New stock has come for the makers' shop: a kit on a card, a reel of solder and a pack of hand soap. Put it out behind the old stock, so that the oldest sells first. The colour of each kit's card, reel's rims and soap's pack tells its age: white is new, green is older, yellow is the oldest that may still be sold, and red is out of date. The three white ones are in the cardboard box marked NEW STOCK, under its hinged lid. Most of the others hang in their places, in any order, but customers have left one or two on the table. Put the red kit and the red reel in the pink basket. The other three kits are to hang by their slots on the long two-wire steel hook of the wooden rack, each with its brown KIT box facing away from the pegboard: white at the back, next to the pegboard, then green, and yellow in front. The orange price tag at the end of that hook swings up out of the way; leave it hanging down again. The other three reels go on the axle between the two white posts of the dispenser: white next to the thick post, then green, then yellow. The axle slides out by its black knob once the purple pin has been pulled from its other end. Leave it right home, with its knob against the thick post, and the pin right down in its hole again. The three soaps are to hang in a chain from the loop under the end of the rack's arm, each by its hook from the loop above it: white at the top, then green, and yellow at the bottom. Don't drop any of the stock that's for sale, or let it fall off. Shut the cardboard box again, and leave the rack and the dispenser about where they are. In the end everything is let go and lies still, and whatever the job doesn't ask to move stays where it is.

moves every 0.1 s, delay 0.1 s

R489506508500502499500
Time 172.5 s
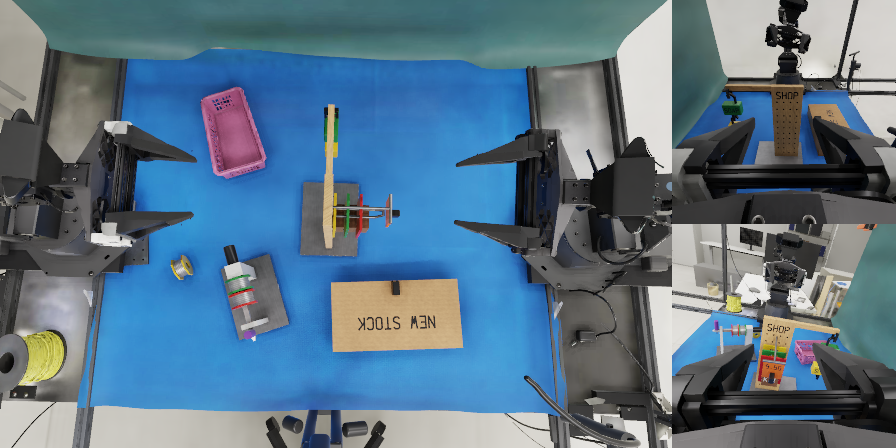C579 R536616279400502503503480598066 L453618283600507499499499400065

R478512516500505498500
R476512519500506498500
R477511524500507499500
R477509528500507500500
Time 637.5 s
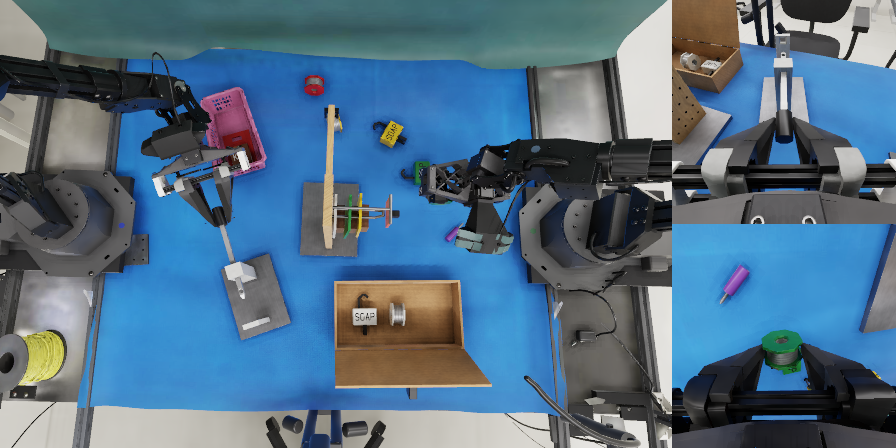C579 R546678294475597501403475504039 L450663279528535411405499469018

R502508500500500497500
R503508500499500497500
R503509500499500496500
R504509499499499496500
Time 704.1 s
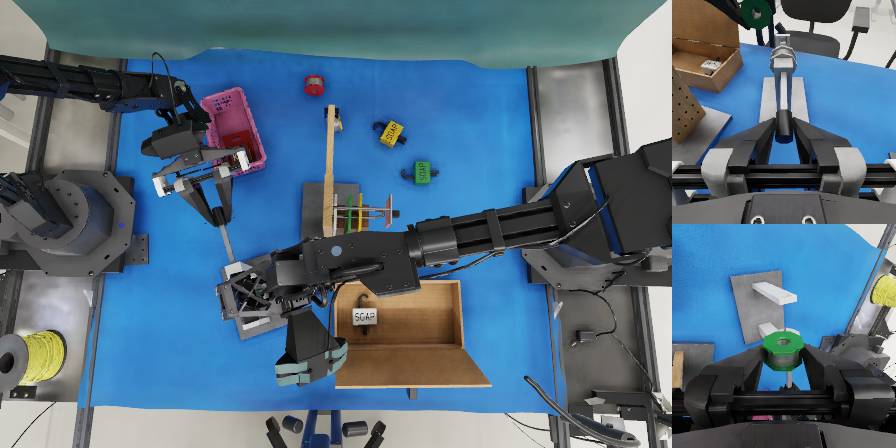C579 R469652248456588484415453475037 L450663279528535411405499469018

R496501492499499503490
R496499492499499503490
R497499492499498503490
R498500493
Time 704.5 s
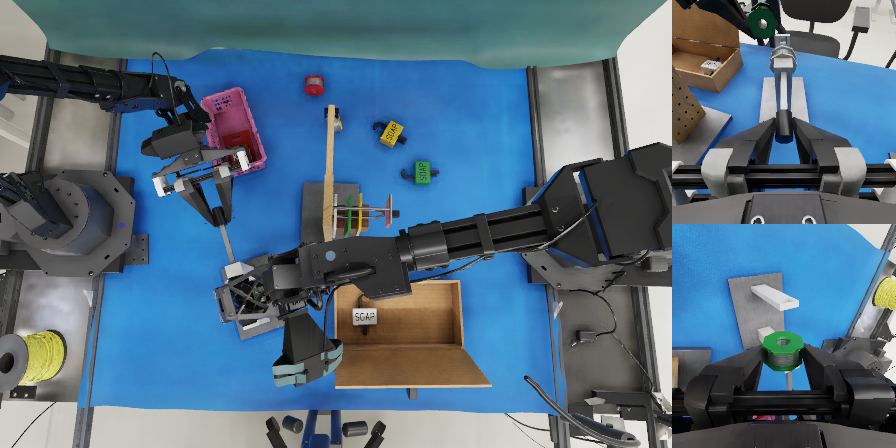C579 R467655247455588483416452474037 L450663279528535411405499469018

R498500493
R499498494
R500495493
R501493494
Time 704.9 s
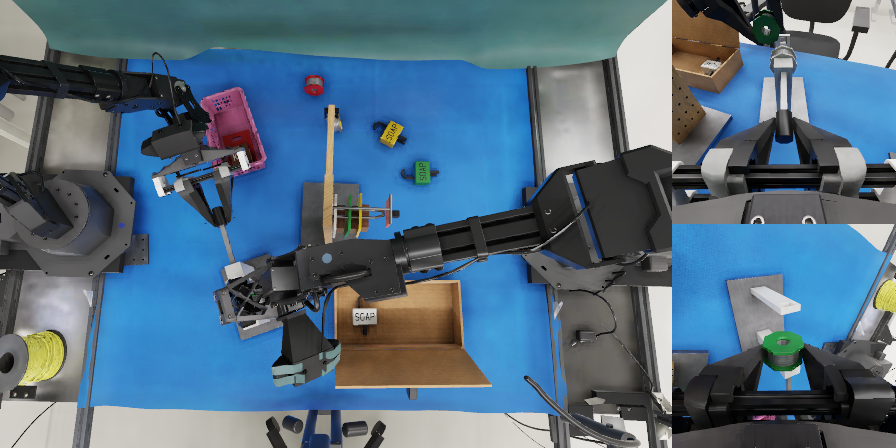C579 R467657247455588483416452473037 L450663279528535411405499469018

R501492494
R501492495
R500492495
R501493495
R501492495
R501492495
R501493495
R501492495
R501493495
R501492496
R501492495
R500492495
R500492495
R501492496
R501492495
R501492496
R501492496
R500492495
R501492496
R501492496
R500492495
R501492496
R501487493
R501481490
R501482490
R499483492498500503490
R498486496498500503490
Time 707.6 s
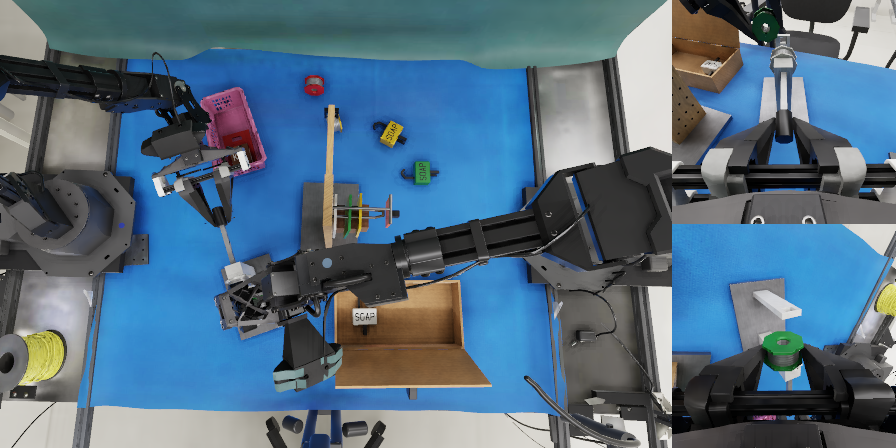C579 R468656245457589483416454472037 L450663279528535411405499469018

R497490498498501503490
R497492500498501503490
R497493501498501503490
R498494501
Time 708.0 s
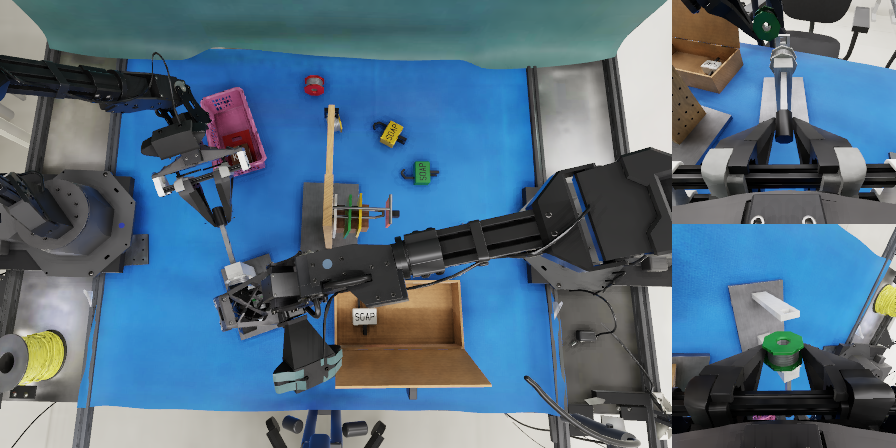C579 R467656245456588482416452473037 L450663279528535411405499469018

R499495501
R500495501
R501494500
R501494500
R501494500
R500494500
R500495500
R500493500
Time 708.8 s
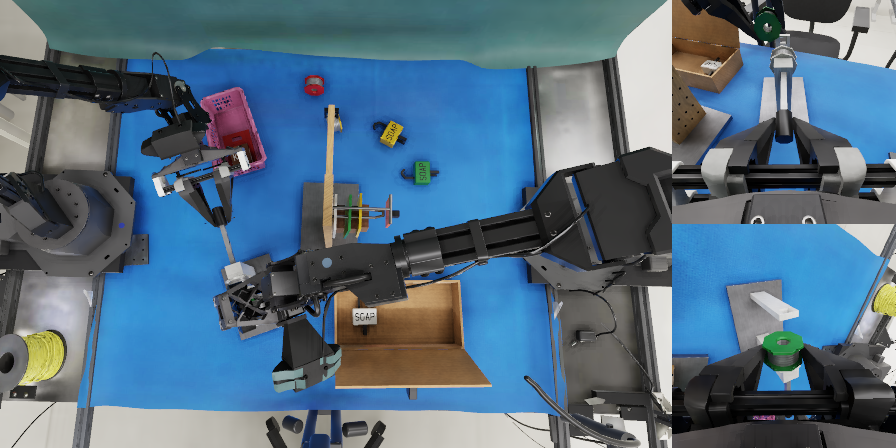C579 R467656245455588482416452473037 L450663279528535411405499469018

R500494501
R500493501
R500494501
R500493501
R500493501
R500493500
R500493501
R500493501
R500494501
R500493500
R500493501
R500493501
R500493501
R500493500
R500493500
R500493500
R499488501
R499485501
R498483502
R497484501
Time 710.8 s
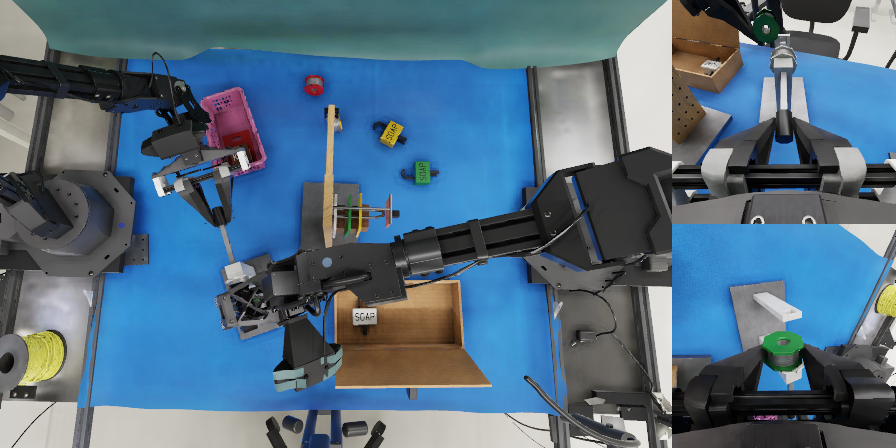C579 R468657245457589482416454473037 L450663279528535411405499469018

R497488500500500503490
R497490500500500504490
R497493499499500504490
R499494499
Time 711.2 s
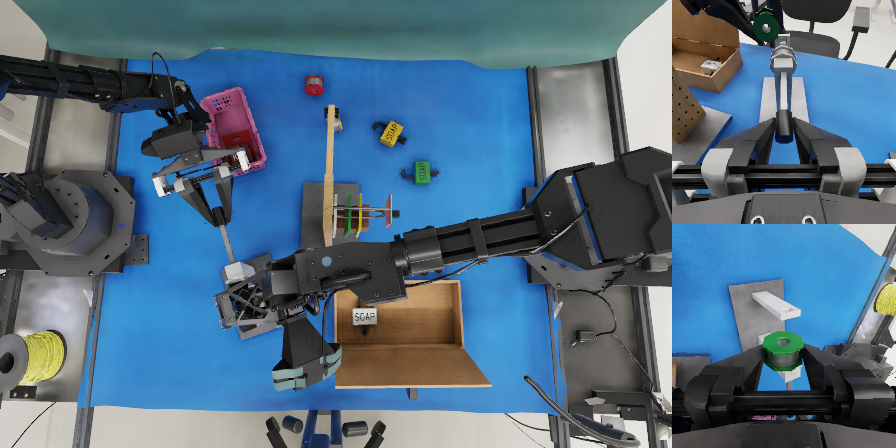C579 R467657245456588482416452474037 L450663279528535411405499469018

R500494499
R500492499
R500492499
R500491499
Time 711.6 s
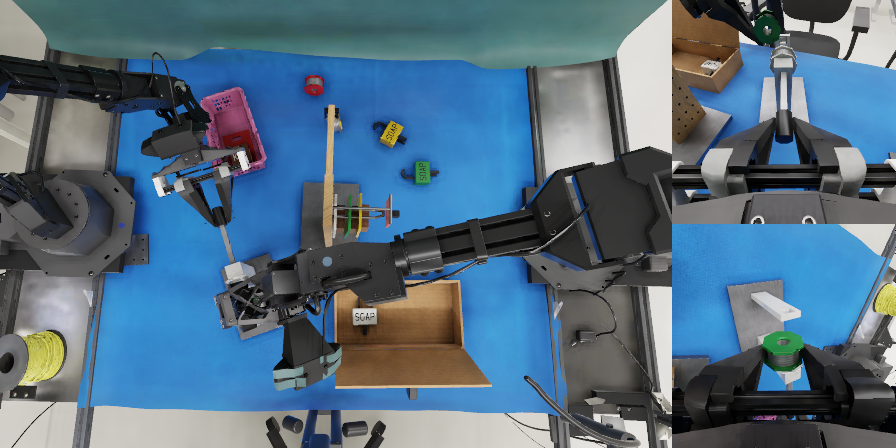C579 R467657245455588482416452474037 L450663279528535411405499469018

R500491500
R500492499
R500492500
R500491499
R500491500
R500491500
R500492499
R500490500
R500491500
R500492500
R500491500
R500491500
R500492500
R500491500
R500491500
R500491500
R500492500
R499492500
R499493499
R500497500
R500497500
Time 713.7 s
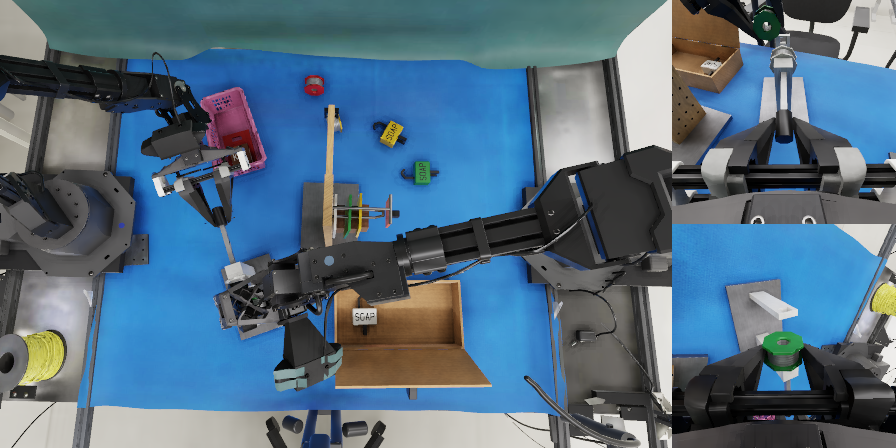C579 R467655245454587481417451474037 L450663279528535411405499469018

R500497500
R500497500
R500497499
hold
R499498497501499500490
R498496495
R497495495502499501490
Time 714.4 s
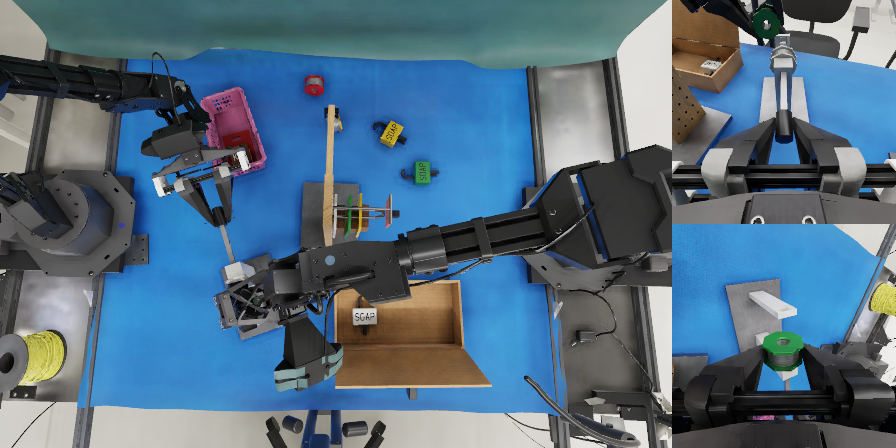C579 R467655245455587482417451473037 L450663279528535411405499469018

R496495494
R497497494
R496501494
R495504494
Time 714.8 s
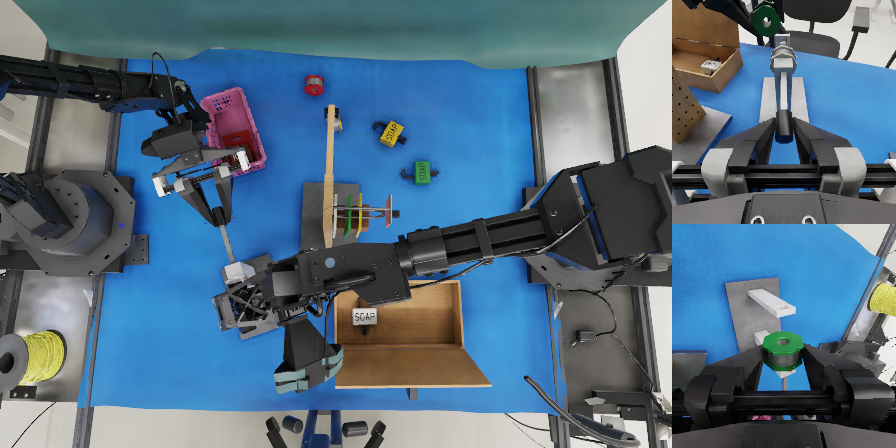C579 R467654245454587483417451472037 L450663279528535411405499469018

R494505494
R494509493
R494512493
R494512494
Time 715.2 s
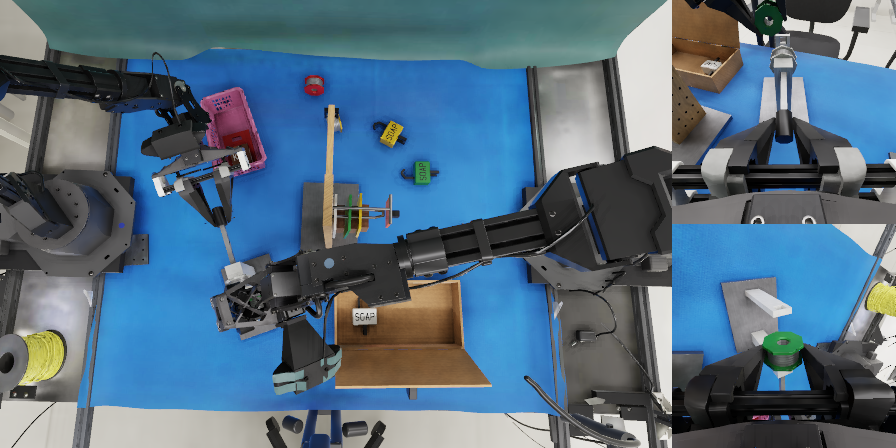C579 R466655245453587483418450472037 L450663279528535411405499469018

R494513493
R494513494
R494512494
R494513494
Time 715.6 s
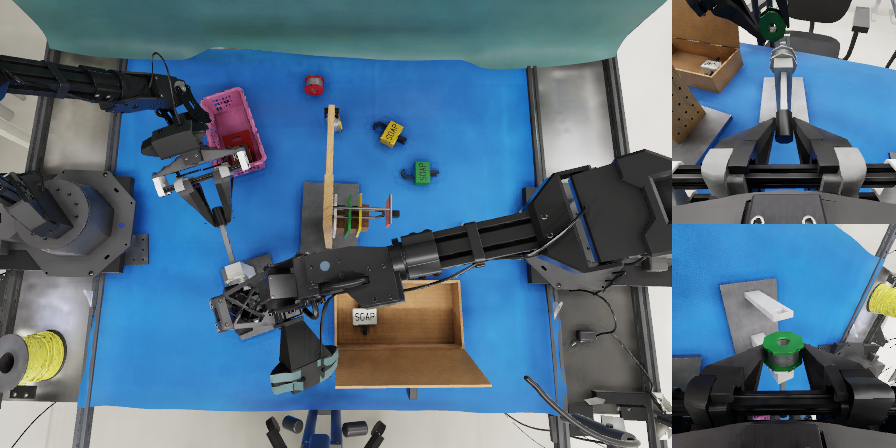C579 R465657245453587483418450472037 L450663279528535411405499469018

R493513493
R494513494
R494512493
R494512493
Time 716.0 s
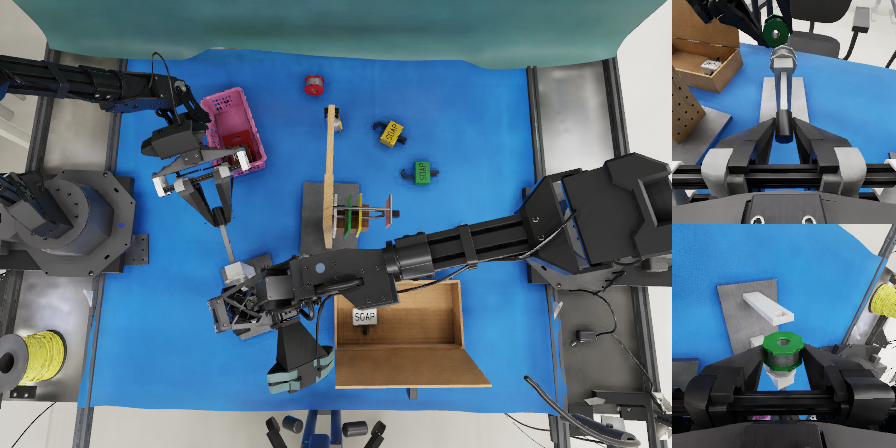C579 R464659244453587483418450472037 L450663279528535411405499469018

R495512493
R495513493
R494513494
R495512494
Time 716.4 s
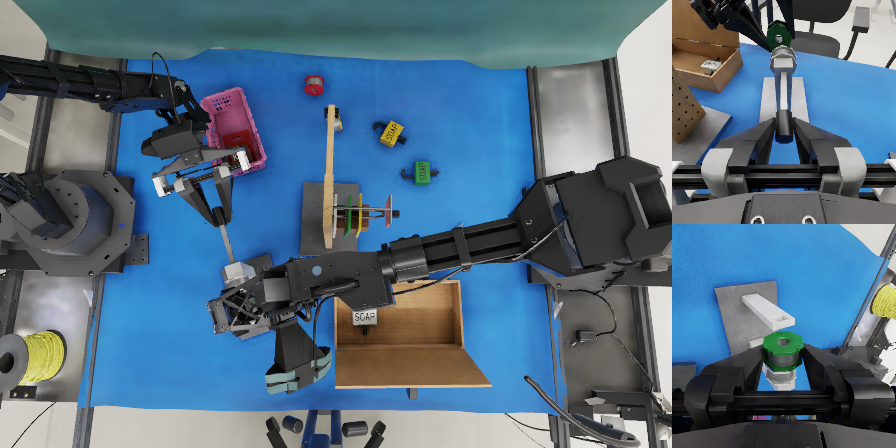C579 R463661244453587483418450472037 L450663279528535411405499469018

R496510494
R496507494
R497508495500500498490
R499511497
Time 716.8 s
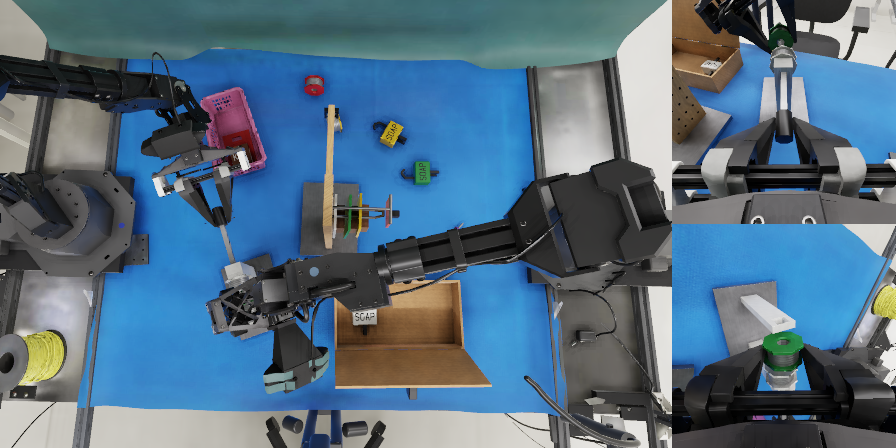C579 R462662244454587483418450472037 L450663279528535411405499469018

R499510497
R499509497
R499509497
R499508497
R499509497
R499508497
R499509497
R499509497
R499509497
R499509497
R499510497
R499509497
